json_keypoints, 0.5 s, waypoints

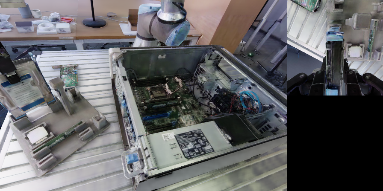R 470 352 176, -1 0 -100, -53 85 0, 26. Camera 269 689 418, -28 -64 -72, -95 29 12
{"arm": {"points": [471.3, 351.8, 295.9, 482.3, 332.2, 175.8, 458.3, 371.0, 175.9]}}

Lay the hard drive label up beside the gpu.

{"arm": {"points": [513.4, 183.6, 275.0, 505.8, 229.1, 163.7, 502.2, 246.9, 173.1]}}
